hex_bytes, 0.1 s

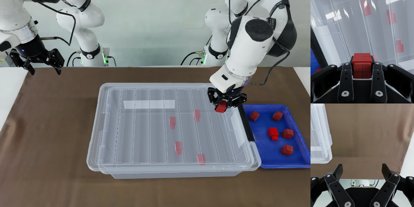R -370 532 519, -1 100 8, -100 -1 -4, 88. L 267 638 457, 0 100 1, -97 0 23, 32. Camera 886, 2 80 59, 100 -3 0

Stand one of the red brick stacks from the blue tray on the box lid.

8008008008008008000007E88BA8017FF7FD7D4FFE
